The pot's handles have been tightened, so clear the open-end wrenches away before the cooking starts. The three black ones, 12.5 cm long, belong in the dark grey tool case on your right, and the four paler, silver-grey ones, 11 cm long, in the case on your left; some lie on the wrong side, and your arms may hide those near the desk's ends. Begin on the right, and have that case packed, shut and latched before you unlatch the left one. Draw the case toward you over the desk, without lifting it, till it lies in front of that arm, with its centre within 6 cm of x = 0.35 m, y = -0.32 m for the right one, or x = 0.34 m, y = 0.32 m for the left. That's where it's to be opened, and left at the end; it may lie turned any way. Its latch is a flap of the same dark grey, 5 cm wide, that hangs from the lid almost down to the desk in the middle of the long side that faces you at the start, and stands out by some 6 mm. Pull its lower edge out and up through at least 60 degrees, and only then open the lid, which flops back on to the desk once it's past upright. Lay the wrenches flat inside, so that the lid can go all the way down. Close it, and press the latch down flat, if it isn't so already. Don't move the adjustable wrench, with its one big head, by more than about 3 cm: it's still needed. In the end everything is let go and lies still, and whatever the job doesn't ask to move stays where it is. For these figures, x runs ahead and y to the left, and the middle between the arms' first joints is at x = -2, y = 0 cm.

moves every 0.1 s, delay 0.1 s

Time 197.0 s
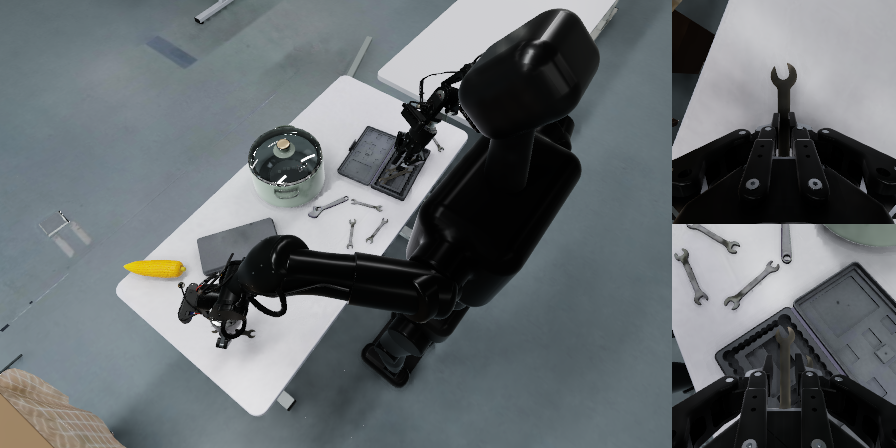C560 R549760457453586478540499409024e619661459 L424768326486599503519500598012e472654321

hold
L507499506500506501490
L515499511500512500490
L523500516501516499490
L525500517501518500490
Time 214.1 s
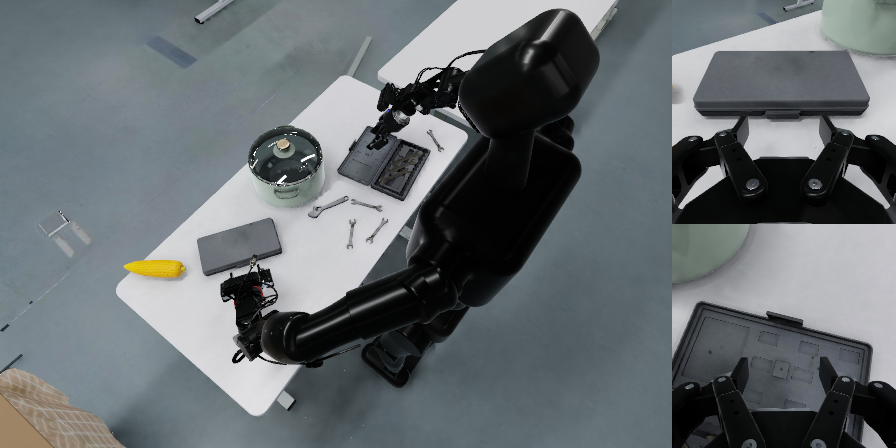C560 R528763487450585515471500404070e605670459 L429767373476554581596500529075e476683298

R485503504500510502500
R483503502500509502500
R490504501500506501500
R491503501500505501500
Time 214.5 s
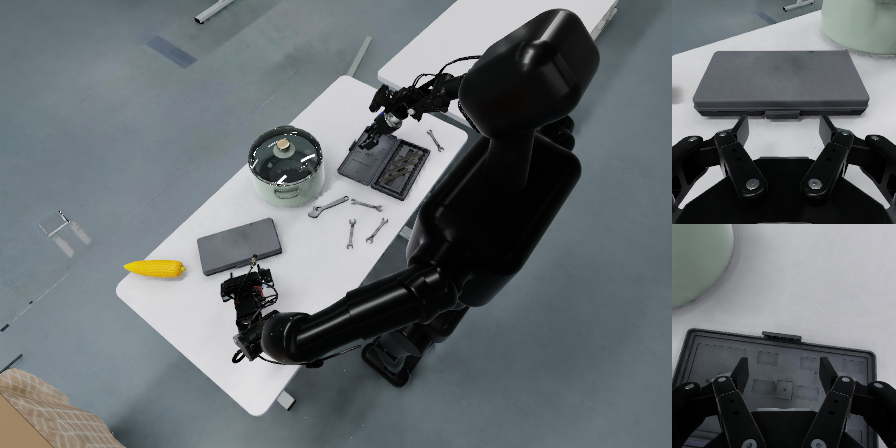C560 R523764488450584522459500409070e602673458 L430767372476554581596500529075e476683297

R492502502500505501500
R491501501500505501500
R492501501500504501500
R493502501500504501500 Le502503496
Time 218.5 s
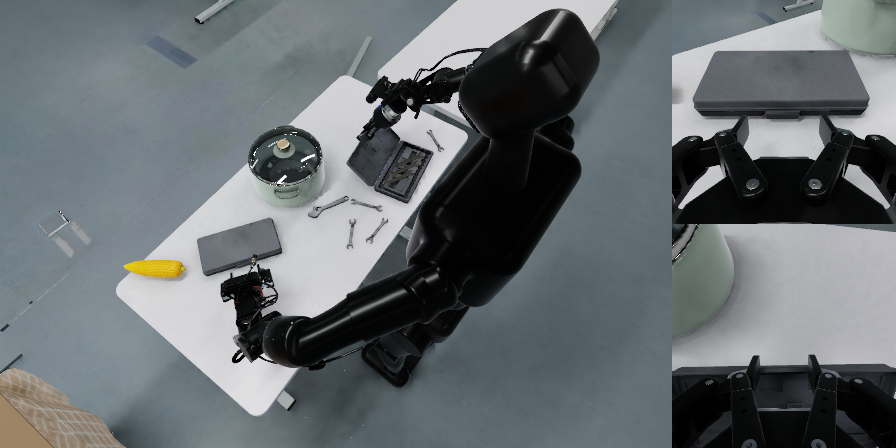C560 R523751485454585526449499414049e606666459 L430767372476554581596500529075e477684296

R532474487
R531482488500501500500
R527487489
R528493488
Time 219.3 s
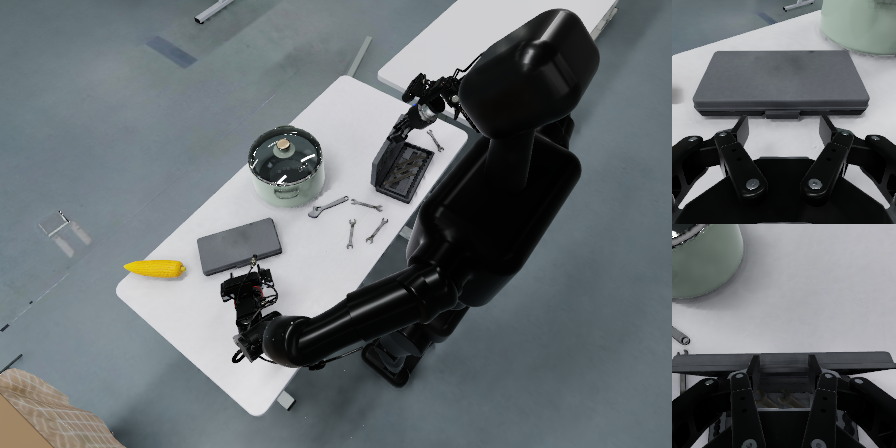C560 R546740472453584527449499414049e629655456 L430767372476554581596500529075e477684296

R525511488
R524513489498501497500
R526516487498501495500
R519512491498501497509
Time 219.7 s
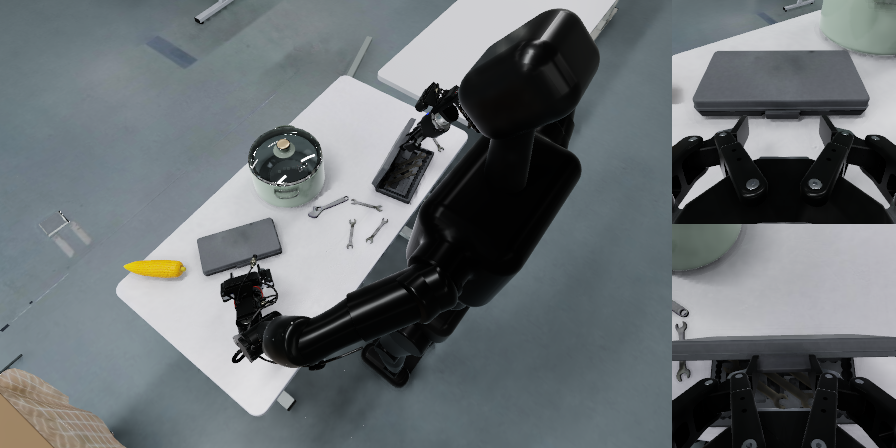C560 R556746466456586525449499414049e635655454 L430767372476554581596500529075e477684296

R516513492498500497500
R520519489497500495500
R514514492497501497500
R511515494498501497500
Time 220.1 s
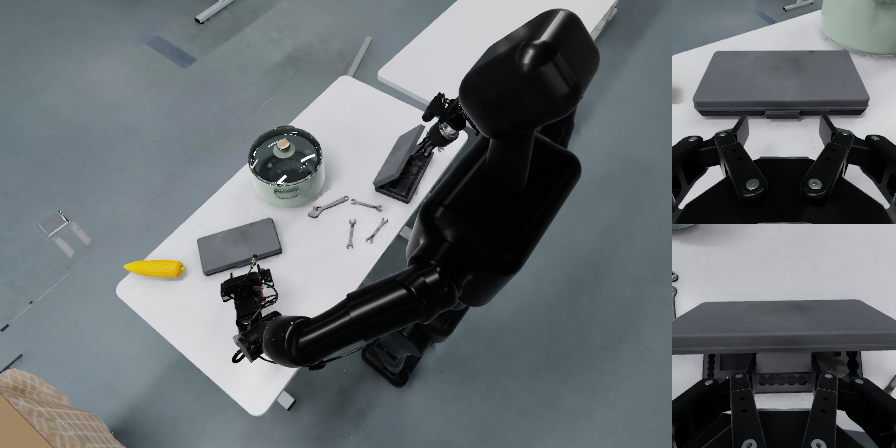C560 R564752462462590522448499414049e637656453 L430767372476554581596500529075e477684296

R514523492497500496500
R511517494498500497500
R507515496498500498500
R506518496498500497500
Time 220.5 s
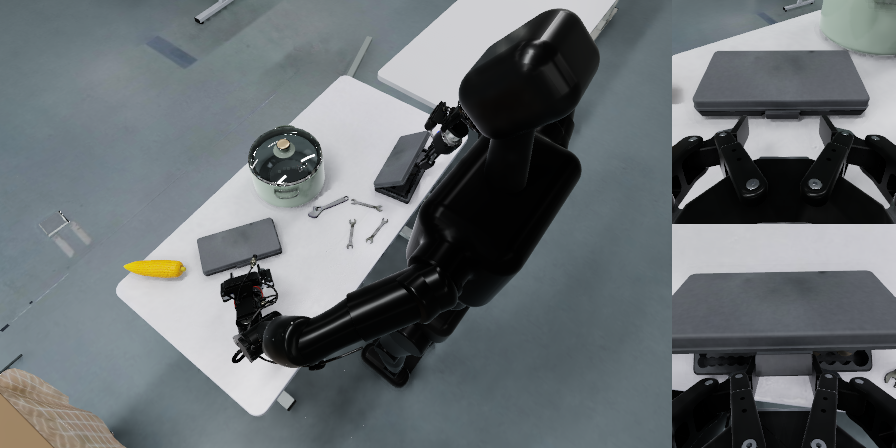C560 R569760459467592519448499414049e635658454 L430767372476554581596500529075e477684296

R506519496498500497500
R503516498499501498500
R502515499
R501515499499500499500
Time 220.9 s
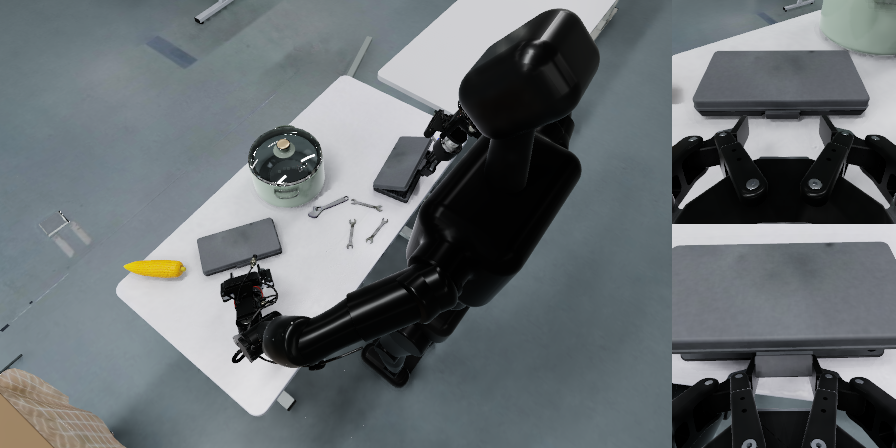C560 R572767457471594517448499415049e632661456 L430767372476554581596500529075e477684296

R501514499
R500512500499500499500
R499510500e490503503
R498505500e492500502
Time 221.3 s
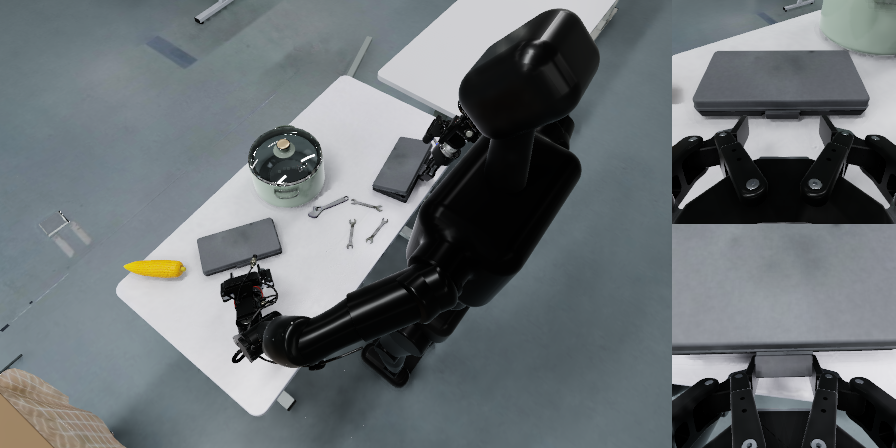C560 R573773456474595515448499415049e630664457 L430767372476554581596500529075e477684296

R496502501
R495503502
R497506501500500500500
R498507501
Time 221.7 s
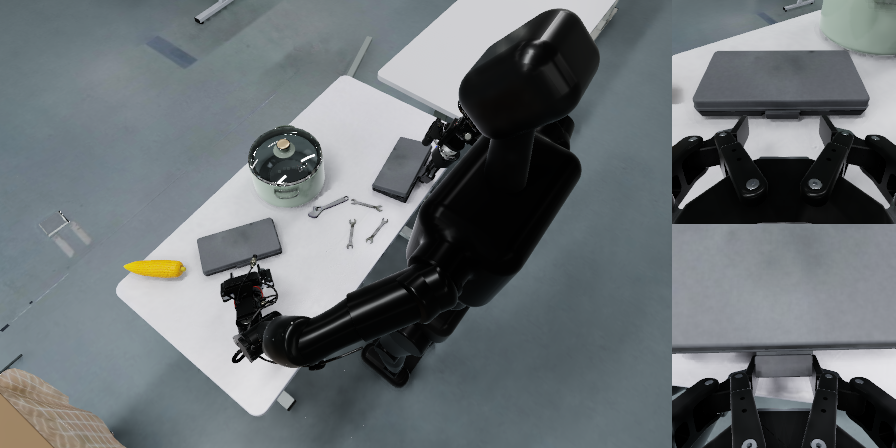C560 R573775456474595515448499414049e627665457 L430767372476554581596500529075e477684296

R498505501
R498502501
R498500501
R498499501
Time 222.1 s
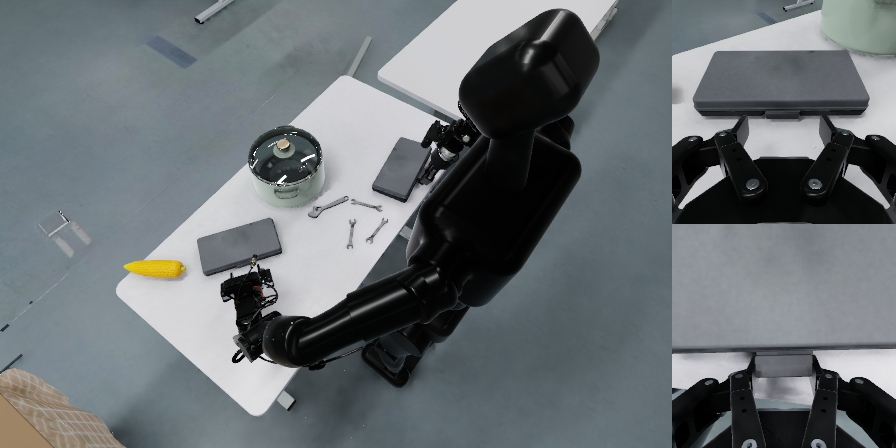C560 R573777456474596515448499414049e626666458 L430767372476554581596500529075e477684296

R498499501
R498499501
R498499501
R498499501
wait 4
R500500501500500500514
R500500501500500500511
R500500500500500499506
hold
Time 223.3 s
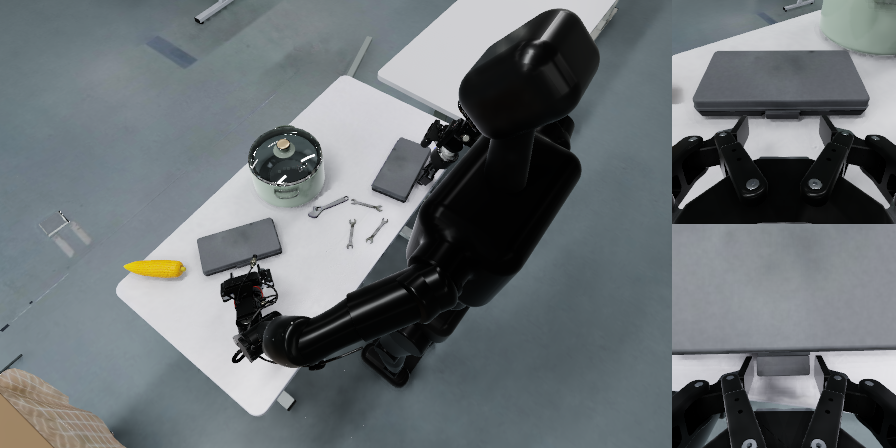C560 R573777457474595515448499415060e626666458 L430767372476554581596500529075e477684296

hold
hold
R503494498498500496500
R504487496496499493500
R500482497496498493500
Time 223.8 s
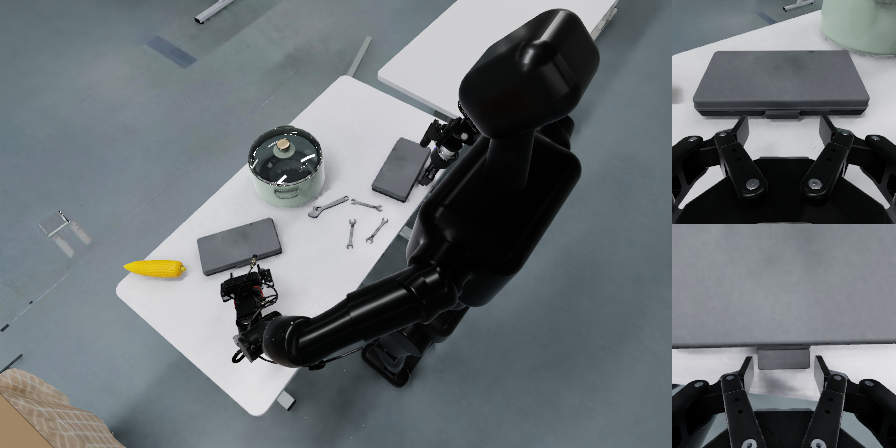C560 R574775455479597512448499414060e626665458 L430767372476554581596500529075e477684296

R501482498496498493500
R499488500498499496468
R498495502500500500468
R499499500500500500479
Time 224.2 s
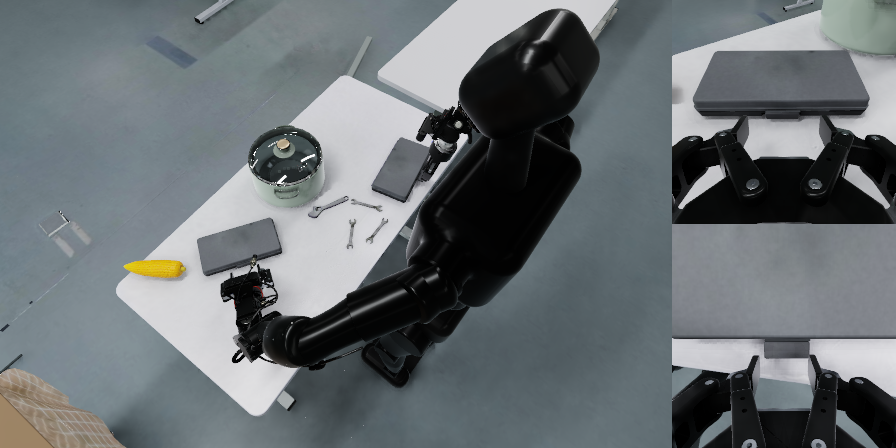C560 R574770455486599507450499413041e625661458 L430767372476554581596500529075e477684296

R500500499500500500495
hold
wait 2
R500507500
R500514500
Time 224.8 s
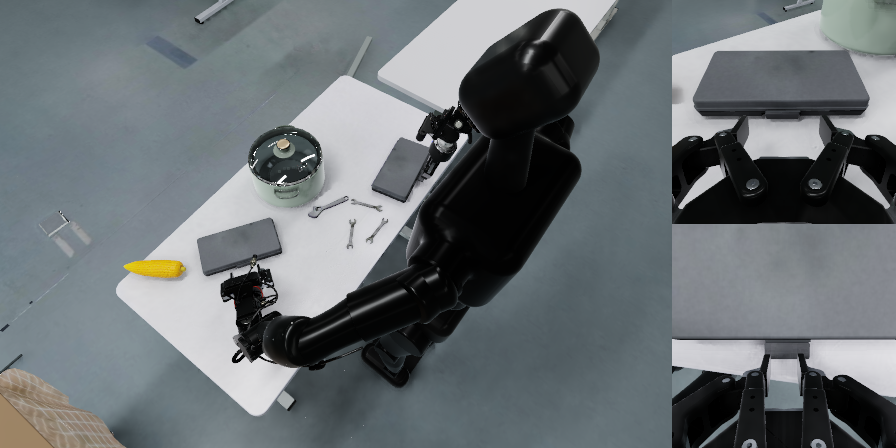C560 R574770455486599508450499413028e625661458 L430767372476554581596500529075e477684296

R502518499
R502519498
R499514499
R496508501
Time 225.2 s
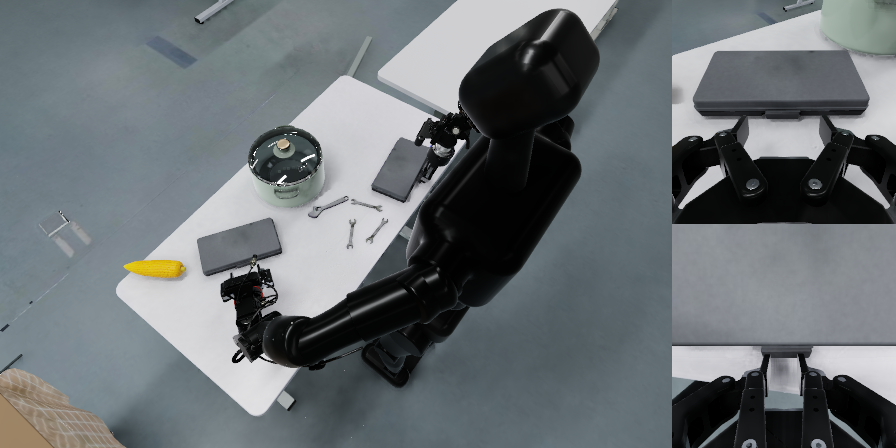C560 R574776455486599508450499413028e622665459 L430767372476554581596500529075e477684296

R493503503
R492501503e489498501
R494500502e491497501
R495499502
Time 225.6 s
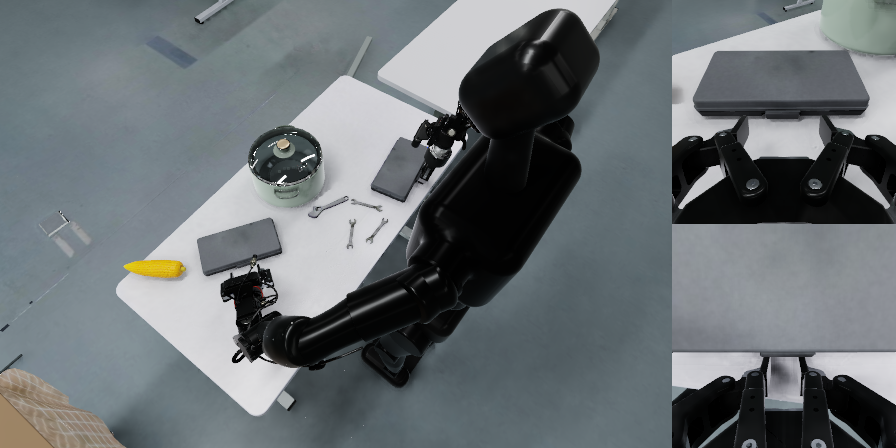C560 R572778456486599507450499414028e620666459 L430767372476554581596500529075e477684296

R505496497500500500516
R514493493500500500516
R514480494500501500510
R509467497
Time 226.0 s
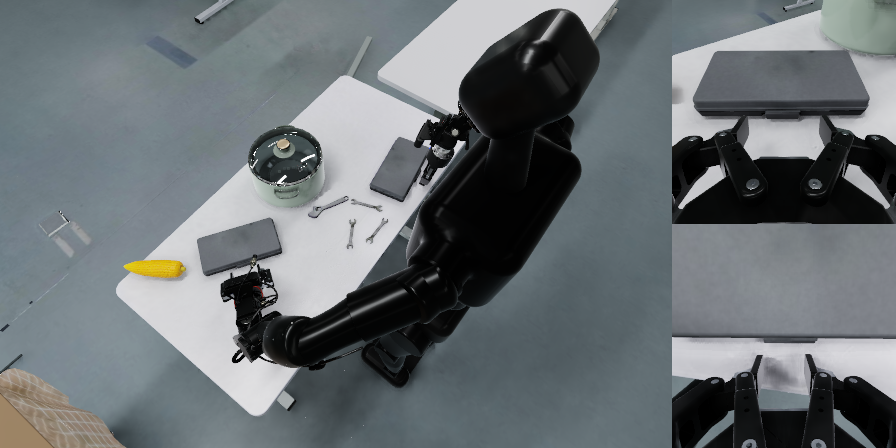C560 R575776454486599507450499413043e622663458 L430767372476554581596500529075e477684296

R503464501
R501466502
R500480502
R499493503
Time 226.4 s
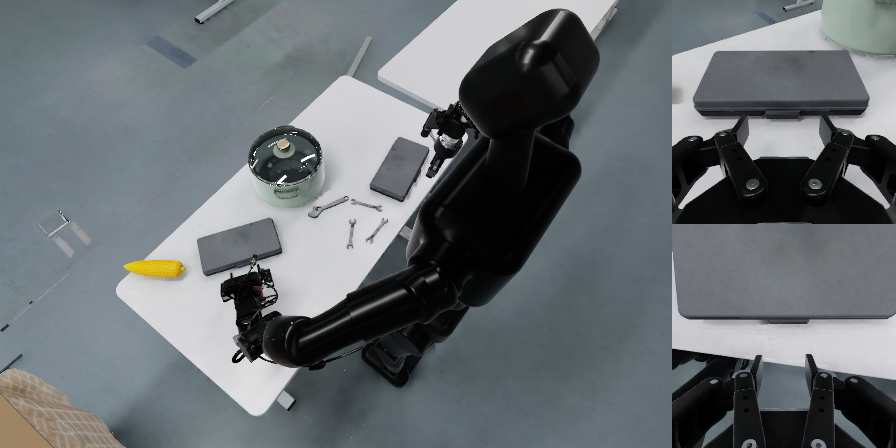C560 R577763453486599507450499414043e629656456 L430767372476554581596500529075e477684296

hold
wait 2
L499509505
L497517509
L500513509
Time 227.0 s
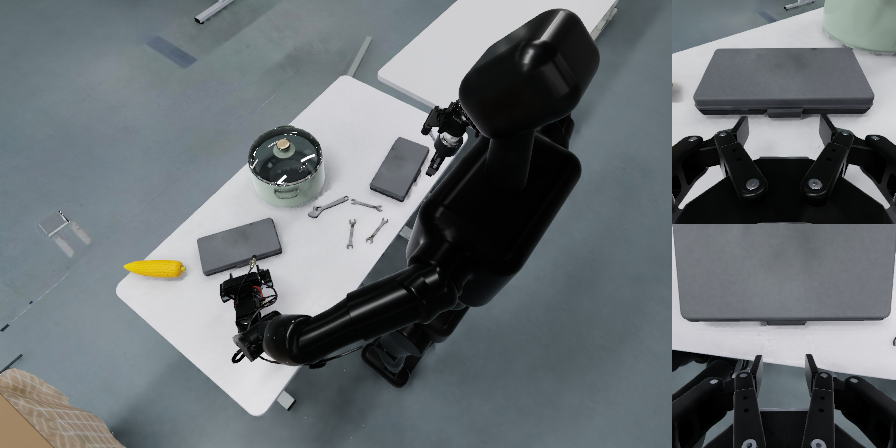C560 R577762453486599507449499414043e630655456 L429770373475554580596501529075e477686298

L500510508
L498510507
L500511507
L500509506
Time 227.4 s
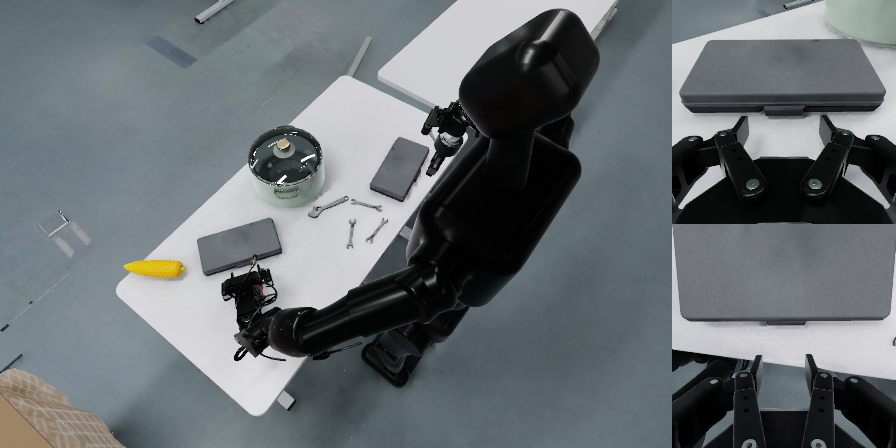C560 R577762453486599507449499414043e630655456 L428774376475554580596501529075e479692303

L500506505
L500506504
L500506504
L500505504
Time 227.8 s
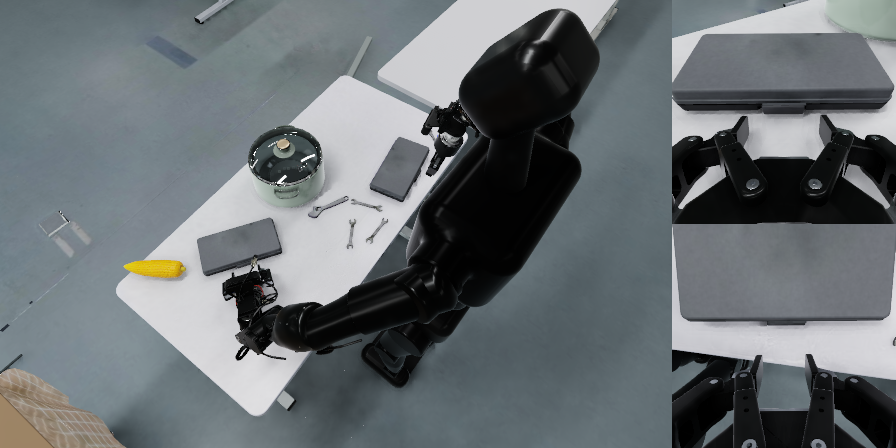C560 R577762453486599507449499414043e630655456 L428777377475554580596501529075e480696306

L500504503
L501504501
L501503501
hold
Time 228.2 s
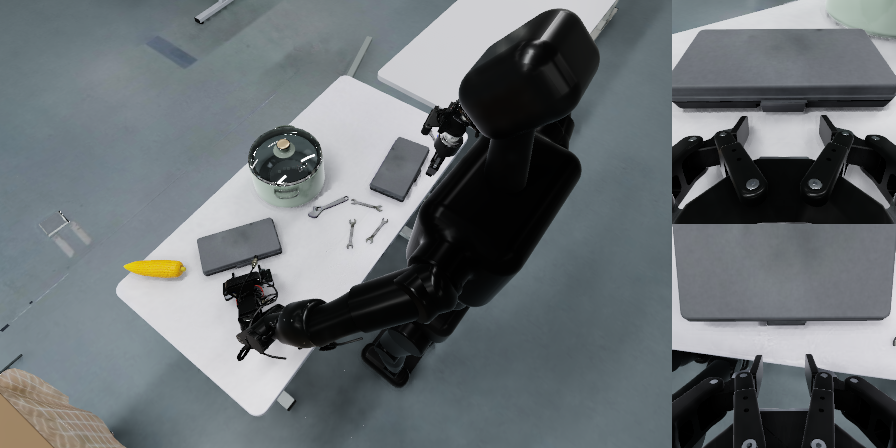C560 R577762453486599507449499414043e630655456 L428779377475554581596501529075e482698308

hold
hold
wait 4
L501502500
L501503500
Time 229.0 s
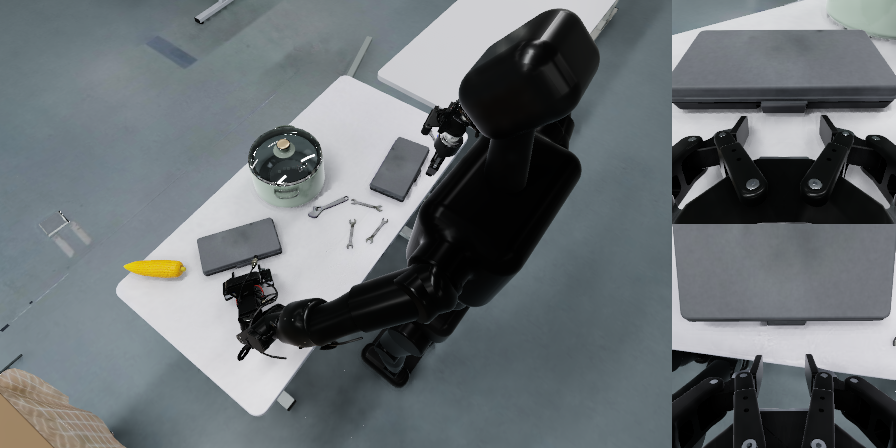C560 R577762453486599507449499414043e630655456 L427779378475553581596501529076e482699309

L501503500
L502503499
L502503499
L502503499
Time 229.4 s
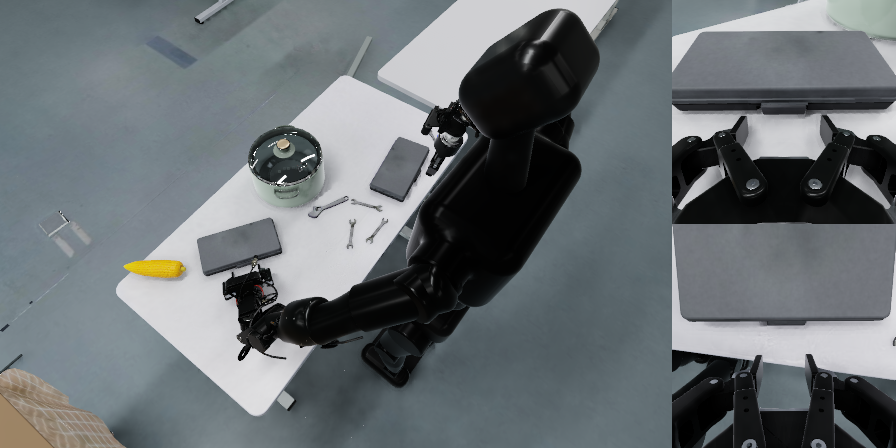C560 R577762453486599507449499414043e630655456 L427779378475553581596501529077e482699310

L502503498
L502503498
L502503499
L502503498
L502503498
L502503499
L502503498
L502503498
L502503498
L500499503
L499496508
L498496509
L496497508
L495498508
